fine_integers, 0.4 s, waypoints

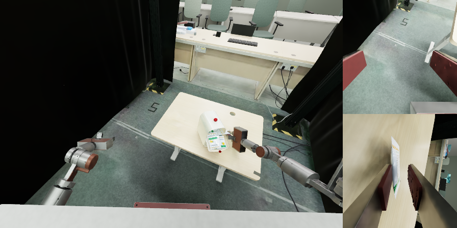R 676 -420 45, 80 21 -56, 57 1 82, 19. L 535 424 154, 72 1 -70, 2 -100 1, 84. Base. Camera 62 2 908, 68 1 -73, 2 -100 0
67590,-41977,4493,15841,17967,10550,1949,53538,42375,15401,28924,291,12208,8400,0,0,0

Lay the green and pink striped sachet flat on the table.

67205,-41886,4471,15875,17944,10555,3652,53541,42376,15407,28928,311,12209,8400,0,-1,3
